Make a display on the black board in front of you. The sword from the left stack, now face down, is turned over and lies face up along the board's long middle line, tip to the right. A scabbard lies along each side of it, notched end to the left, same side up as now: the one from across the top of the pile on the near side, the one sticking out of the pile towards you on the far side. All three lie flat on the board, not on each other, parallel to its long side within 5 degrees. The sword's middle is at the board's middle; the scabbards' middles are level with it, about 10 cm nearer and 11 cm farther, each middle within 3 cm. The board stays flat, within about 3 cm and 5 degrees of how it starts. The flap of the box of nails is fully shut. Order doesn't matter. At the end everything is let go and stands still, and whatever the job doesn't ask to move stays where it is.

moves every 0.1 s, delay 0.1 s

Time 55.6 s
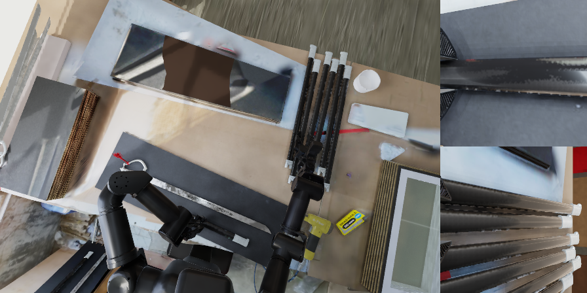C583 R619787303523556579596500472042e571732176 L481793184530595487544498590031e414694242

L497501496
L497502496
R502505501500500500492 L497502497499500501516
R503510502500500500492 L497502497499500501516
R501513502500500501493 L497502496499500501514
R499512503 L498501498499500501507
R500511503 L498501498
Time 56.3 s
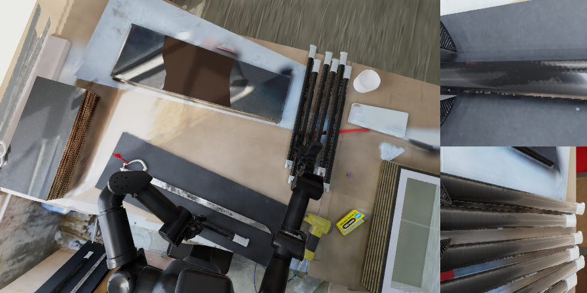C583 R620791304523556580596500473035e570730178 L480793184529595487544499590045e414694241

R500512502
R499509501
R497507499
R497506498
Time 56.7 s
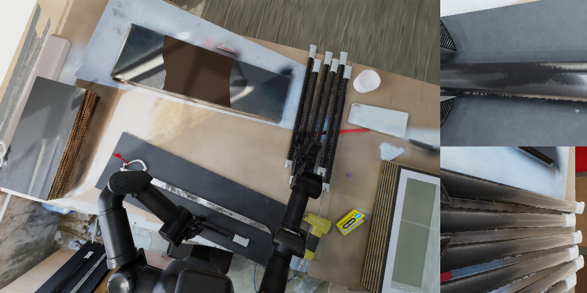C583 R621792305523555580596500472034e570726181 L480793184529595486544500590046e414694242

R497506498
R496506498499500500467
R496506498499500500467
R497507497499500501469
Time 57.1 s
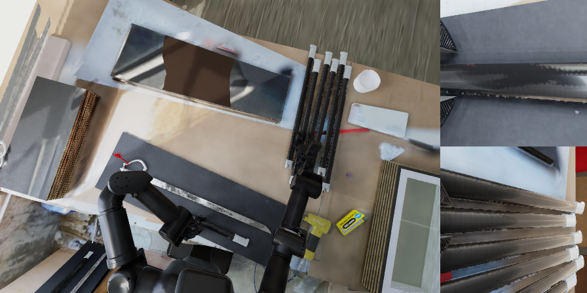C583 R621792305523555580596500472032e570726181 L480793184529595486544500590046e414694241

R497506498499500501469
R497506498499500501469
R497506498
R497506497
